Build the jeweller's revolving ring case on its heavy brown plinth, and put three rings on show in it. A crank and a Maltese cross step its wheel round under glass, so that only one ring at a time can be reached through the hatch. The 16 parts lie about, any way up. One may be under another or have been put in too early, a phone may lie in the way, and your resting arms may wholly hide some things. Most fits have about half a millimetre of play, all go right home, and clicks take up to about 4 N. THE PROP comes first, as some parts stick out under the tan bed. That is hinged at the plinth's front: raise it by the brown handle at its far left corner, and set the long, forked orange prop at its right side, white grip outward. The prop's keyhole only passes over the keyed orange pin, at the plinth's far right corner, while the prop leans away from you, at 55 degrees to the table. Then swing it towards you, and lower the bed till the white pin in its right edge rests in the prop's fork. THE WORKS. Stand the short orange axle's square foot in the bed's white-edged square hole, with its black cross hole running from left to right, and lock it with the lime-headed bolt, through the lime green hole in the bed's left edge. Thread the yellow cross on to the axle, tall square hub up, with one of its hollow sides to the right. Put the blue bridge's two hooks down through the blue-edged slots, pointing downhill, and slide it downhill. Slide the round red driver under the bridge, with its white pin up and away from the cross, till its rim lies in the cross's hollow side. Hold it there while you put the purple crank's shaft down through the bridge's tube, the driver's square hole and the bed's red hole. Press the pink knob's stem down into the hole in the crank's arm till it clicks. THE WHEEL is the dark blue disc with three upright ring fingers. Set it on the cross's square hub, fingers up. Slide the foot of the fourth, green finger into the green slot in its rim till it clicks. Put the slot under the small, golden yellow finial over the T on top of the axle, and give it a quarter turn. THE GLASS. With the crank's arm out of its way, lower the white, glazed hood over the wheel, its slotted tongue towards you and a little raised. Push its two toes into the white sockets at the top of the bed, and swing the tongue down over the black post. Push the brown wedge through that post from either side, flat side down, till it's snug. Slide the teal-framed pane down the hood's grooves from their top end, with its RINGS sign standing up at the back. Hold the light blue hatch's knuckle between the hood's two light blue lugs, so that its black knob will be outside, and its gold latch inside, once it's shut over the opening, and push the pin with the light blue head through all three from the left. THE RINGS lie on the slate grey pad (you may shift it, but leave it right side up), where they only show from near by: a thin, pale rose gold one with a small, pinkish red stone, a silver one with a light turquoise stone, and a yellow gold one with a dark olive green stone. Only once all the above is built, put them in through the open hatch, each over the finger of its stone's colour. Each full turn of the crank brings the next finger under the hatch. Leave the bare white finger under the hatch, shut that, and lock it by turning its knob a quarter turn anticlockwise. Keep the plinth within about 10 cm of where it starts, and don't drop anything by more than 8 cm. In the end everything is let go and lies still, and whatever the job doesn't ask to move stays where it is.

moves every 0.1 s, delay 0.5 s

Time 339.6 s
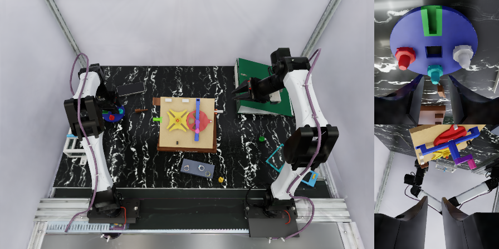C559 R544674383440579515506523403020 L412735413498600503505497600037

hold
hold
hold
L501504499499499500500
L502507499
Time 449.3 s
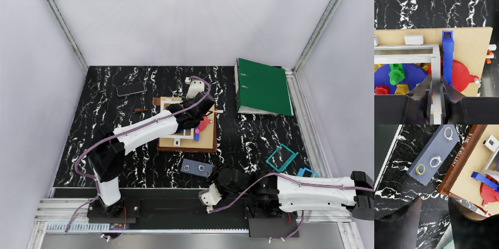C559 R527718325442573537455434560040 L508697385506557582600501491011

L501506498
L501506498
L501506498
L501506498
L501504499
L500502501500501499490
L500501501499501499490
L500500502497501499490
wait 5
L500502500
hold
L500502500499501499490
L500503499
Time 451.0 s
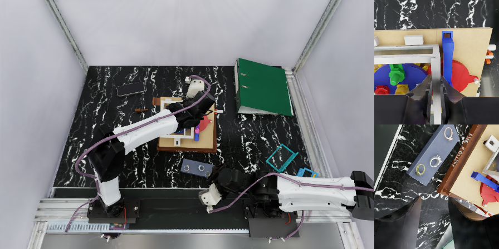C559 R527718325442573537455434560040 L508697386506558581600501491011

L500503499500501499490
L501504499
L501504499501501499490
L501504498502501499490
L501505498504502499490
L501506498505502499490
L502505499505502499490
L502505499503501500490
L501505499
L501505498
L501506498
L501505499
L501505498
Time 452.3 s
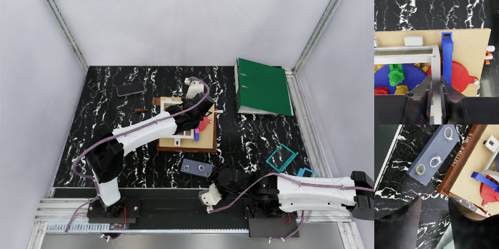C559 R527718325442573537455434560040 L508697386508555583600500491011

L501505498
L501505499
L501506499
L501505498
L501505498
L501505499
L501506498
L501506498501501499490
L501507497
L501507497
L501508496
L501508496
L501508495
L501509495
L501509494
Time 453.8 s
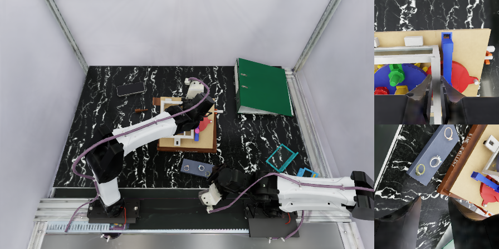C559 R527718325442573537455434560040 L508697386508554584600500491011

L501510494
L501510494
L501510494
L501510494
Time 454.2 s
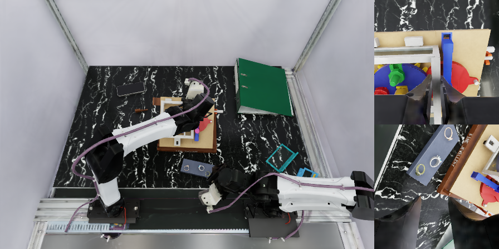C559 R527718325442573537455434560040 L508697386507553584600501491011

L501510494
L501510494
L501510494
L501510494
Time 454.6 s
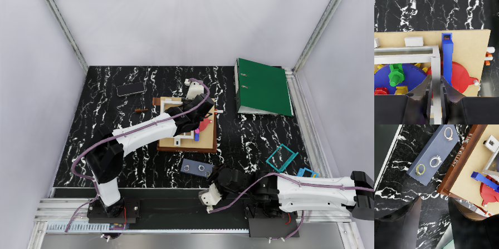C559 R527718325442573537455434560040 L508697386507553585600501491011

L501510494
L501510494
L501510494
L501510494
L501510494
L501510494
L501505497500501500490
L501500501
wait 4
L501500500500501500514
L501500500500501500509
L501500500500501500508
L500505492497501502500
L501509488496502503500
L501509488496502502500
L500509489496501502500
L499508490496501502500
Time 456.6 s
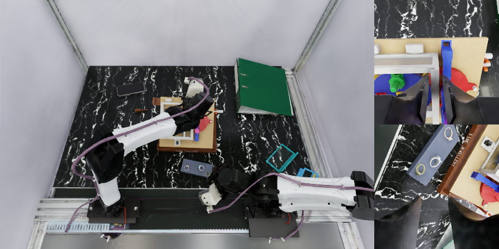C559 R527718325442573537455434560040 L508694389507549587600499492020

L498508491496501502500
L498506494497500501500
L498504497
L499502498
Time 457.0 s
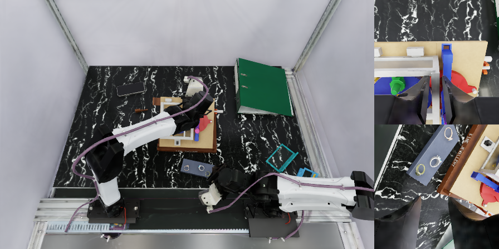C559 R527718325442573537455434560040 L508695389507549587600499492020

hold
hold
hold
L501500500500501500508
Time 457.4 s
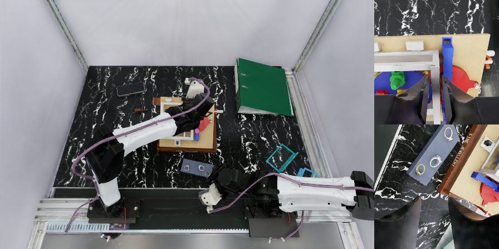C559 R527718325442573537455434560040 L508696387507551586600501491020

L500500500500501500508
L500500500500500500507
hold
hold
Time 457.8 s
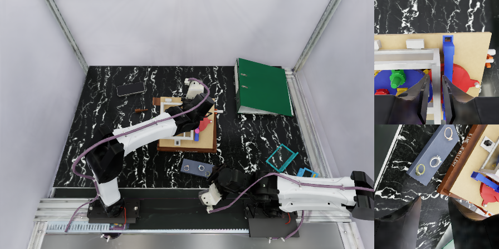C559 R527718325442573537455434560040 L507697386507552585600501492020

hold
L499494496
L499488493
L499481488
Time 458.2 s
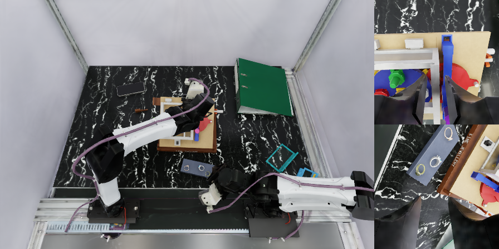C559 R527718325442573537455434560040 L508697386507552585600501491027

L498473484
L486464491500500500500
L473458499499500500500
L460460506496502501500
L452467509493504503500
L450474507491507505500
L467482502492507505500
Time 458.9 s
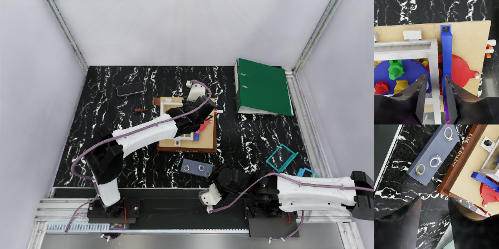C559 R527718325442573537455434560040 L508696381508555583599503489028

L469486498491510505500
L467489497490512505500
L458489498489514505500
L452489498489516505515
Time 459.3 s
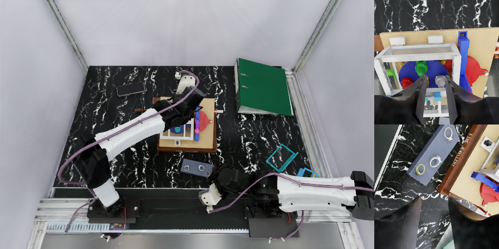C559 R527718325442573537455434560040 L497688384507558581599503490028

L454491496488519505515
L464494494489519505511
L465500494489522504500
L466502495489525504500
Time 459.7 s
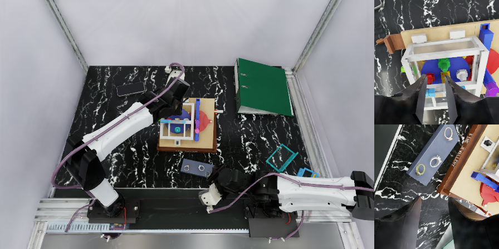C559 R527718325442573537455434560040 L486687384508567574598506483028

L473498496492522502500
L472501499493524502500
L474503501493527501500
L470508508494530500500
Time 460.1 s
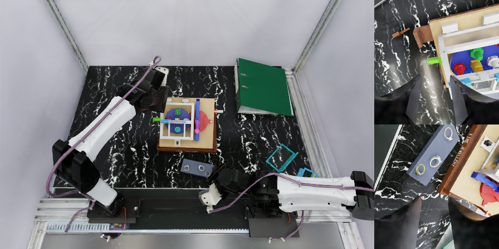C559 R527718325442573537455434560040 L471687384512576564596508472042

L467514514494532500500
L481514511495527500500
L486518513496527500500
L487518516497527500500
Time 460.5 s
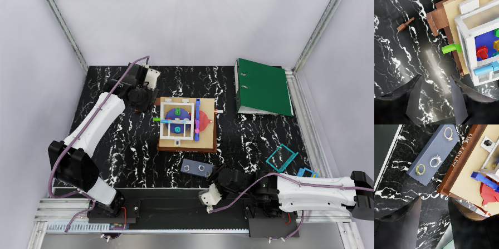C559 R527718325442573537455434560040 L460690383519583552589507455042

L488514518499524499500
L483520523498523500500
L485523523498524501500
L487522524499523501500
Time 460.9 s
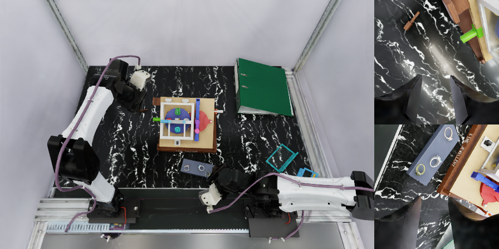C559 R527718325442573537455434560040 L448694386528587541578505438042

L486527525498523502500
L486529524498523502500
L487529525498522503500
L488533524497521504500
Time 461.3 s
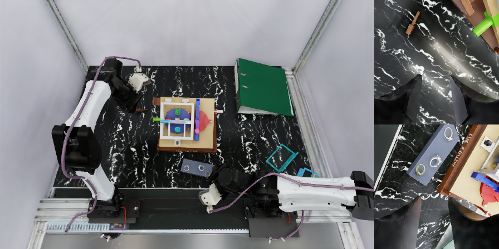C559 R527718325442573537455434560040 L443701391533589533564504424042

L490533521497520504500
L491530518497518504500
L491523513497515504500
L491519510498512504500
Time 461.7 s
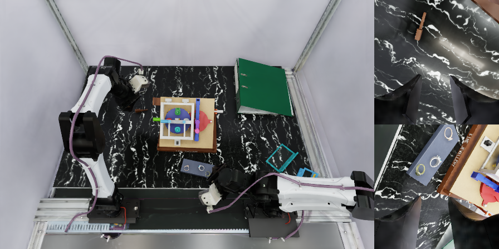C559 R527718325442573537455434560040 L438709398534591524549505413042

L492515509498510504500
L493515507497509503500
L494514506497507503500
L495513503497506502500
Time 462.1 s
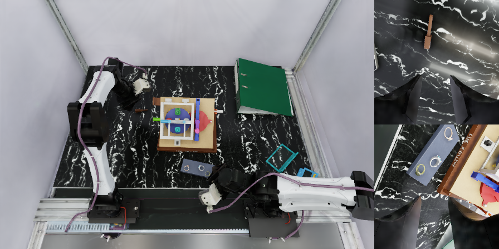C559 R527718325442573537455434560040 L435720405534593516533505406042

L496511501496505502500
L497510502497505502500
L497511503497505502500
L498512501496505502500
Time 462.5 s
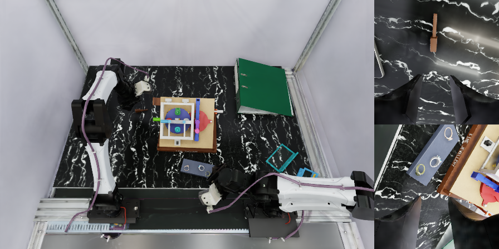C559 R527718325442573537455434560040 L434724408531594513524506403042

L499509501497505501500
L500506500497504500500
L500504498497503500500
L501503497497502500500
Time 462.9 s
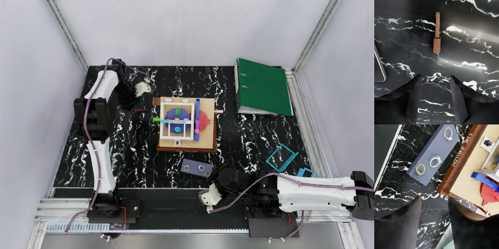C559 R527718325442573537455434560040 L433727410529595511520505402042

L501504497497502500500
L501504497497502499500
L500504497497501499500
L501503498
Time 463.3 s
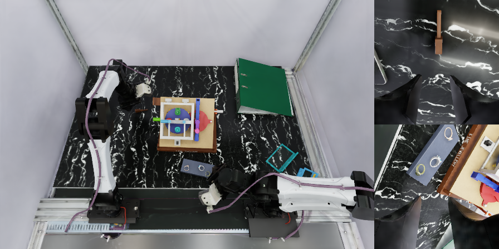C559 R527718325442573537455434560040 L432729411528596510518505402042

L501501498
hold
hold
L501499501
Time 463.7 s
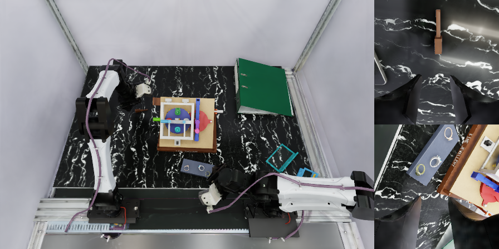C559 R527718325442573537455434560040 L432729410528596509517504402042

L501499501
L501499501
hold
hold
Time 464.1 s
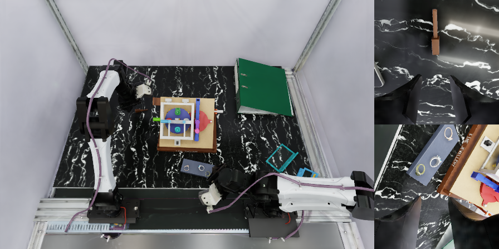C559 R527718325442573537455434560040 L432730410528596507516502401042

hold
hold
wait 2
L504507502499499500500
L508514503498499501500
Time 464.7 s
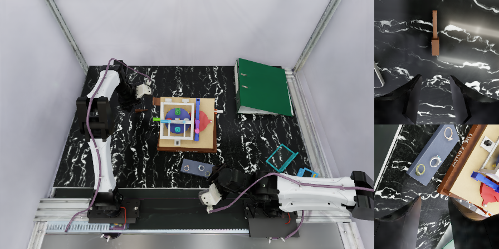C559 R527718325442573537455434560040 L432730410528596507516502401042

L508514503
L509517503497498501500
L511516503
L509511504
L509510504
L508510504
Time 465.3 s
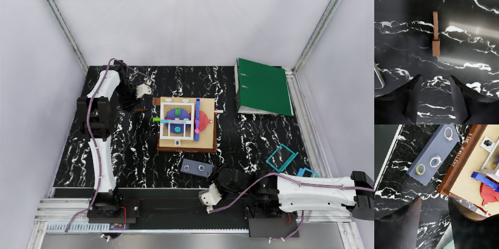C559 R527718325442573537455434560040 L433731410529596506516501401042

L506510503
L506511503
L507511503
L507511502
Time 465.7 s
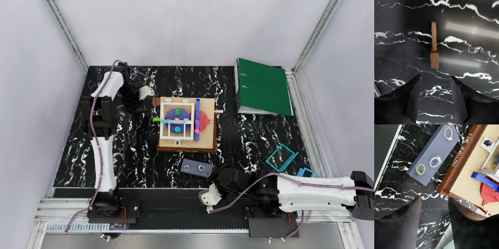C559 R527718325442573537455434560040 L435735410529596504516499401042

L507511501
L506510501
L504509501
L502509500
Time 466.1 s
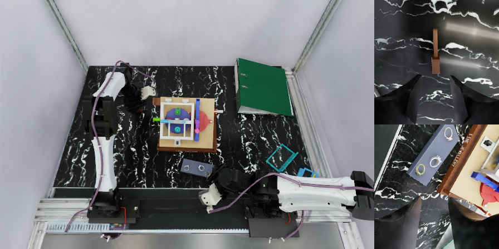C559 R527718325442573537455434560040 L437736411529596504517499401042

L501509499
L501508499
L501507499
L501507499
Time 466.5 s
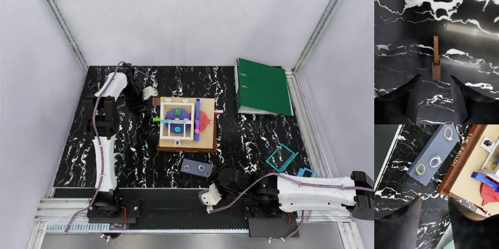C559 R527718325442573537455434560040 L439737412529596505517500401042

L500506497
L499505497
L497503497
L498501498
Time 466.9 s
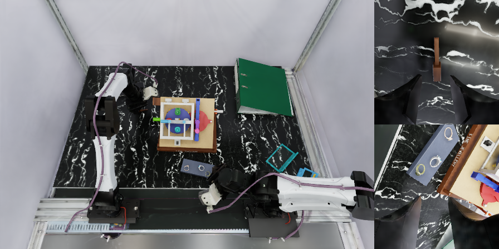C559 R527718325442573537455434560040 L439737412529596505517500401042

L498501499
L499500499
hold
hold
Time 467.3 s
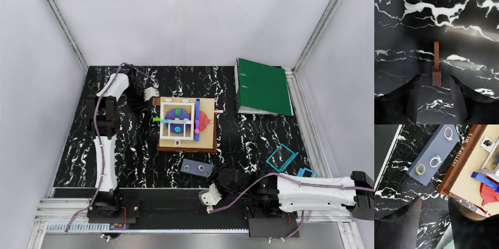C559 R527718325442573537455434560040 L440739412528596504518499402042

L500499500500500500460
L500499500500500500460
L500499500500500500469
L500499501500500499491
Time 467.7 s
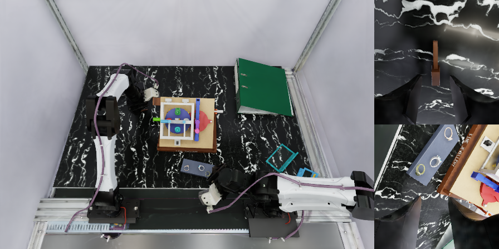C559 R527718325442573537455434560040 L439739411527596504518499402042

L500499501500500500490
L500499501501500499491
L502494501
L501489501
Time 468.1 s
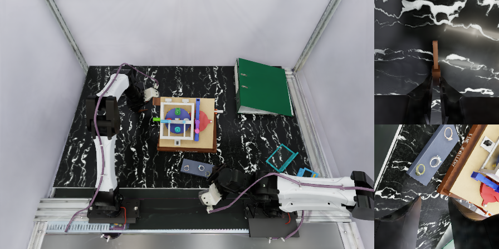C559 R527718325442573537455434560040 L439739411527596504518499402010

L502477500
L502464501
L502465502
L501471501
L501482497
L501486496
L501486498
L501486500
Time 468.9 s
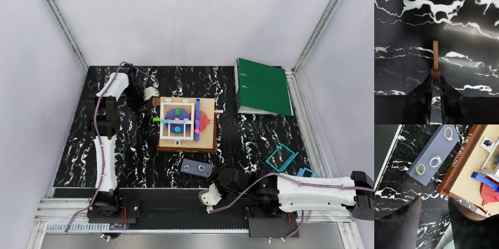C559 R527718325442573537455434560040 L439736412527596504518499402010

L501486501
L502487502
L502489502
L502491502
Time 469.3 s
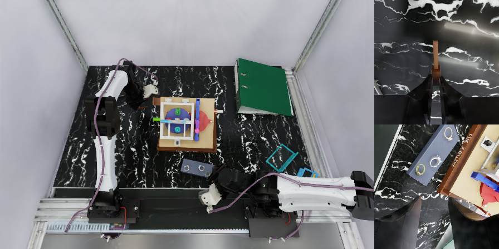C559 R527718325442573537455434560040 L439734412527596503518498402010

L501493502
L501496502
hold
hold
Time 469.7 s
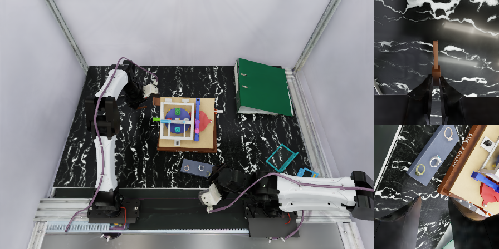C559 R527718325442573537455434560040 L439733411527596503518498402010

hold
hold
L516484503504505501491
L531468507508509501491
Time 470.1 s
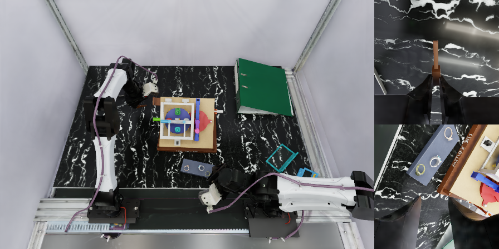C559 R527718325442573537455434560040 L439730412528596505518500402010

L544452507512513501490
L551442506515516501490
L547439500515515502490
L541442498514515503490
L537445493513514504490
L533447489513513505490
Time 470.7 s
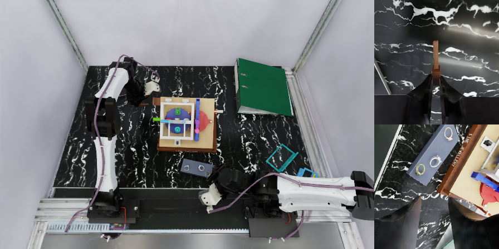C559 R527718325442573537455434560040 L444727413529596507514503401010

L529447482513512506490
L527444478514511506490
L521441473515510506490
L516441471516509506490
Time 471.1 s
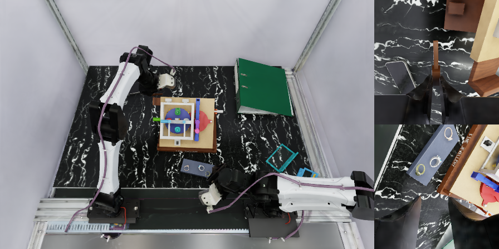C559 R527718325442573537455434560040 L462707413533593517498519402010

L506444466516507507490
L500449462515505508490
L486461457513502510490
L477470455513499511490
